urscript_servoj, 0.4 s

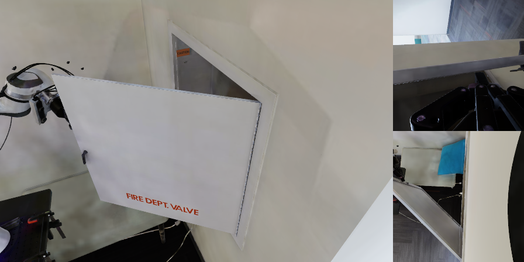R joints 14 -17 18 -132 -62 100 21, 486 49 449, 43 -81 -40, -21 34 -91, 0. Camera 607 -812 1042, 29 73 -62, 93 -37 0
servoj([0.2472, -0.3035, 0.3209, -2.3009, -1.0834, 1.7371, 0.3681])
rq_move(255)

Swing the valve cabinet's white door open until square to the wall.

servoj([0.2514, -0.5578, 0.1931, -2.5104, -1.0237, 1.8392, 0.2861])
rq_move(254)
